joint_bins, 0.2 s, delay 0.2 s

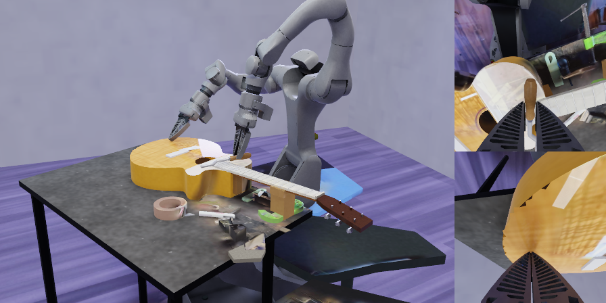R joints -97 -71 30 -138 -53 62 53, 487 -248 114, 69 20 -70, -28 96 0, 0. L joints -100 9 156 -144 -28 -21 -26, 320 124 148, 26 2 -97, -9 100 0, 20. Camera 942 1755 796, -31 -89 -34, -94 33 0

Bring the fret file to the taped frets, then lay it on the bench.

128 128 127 128 128 128 128 0 141 131 132 148 143 118 136 0
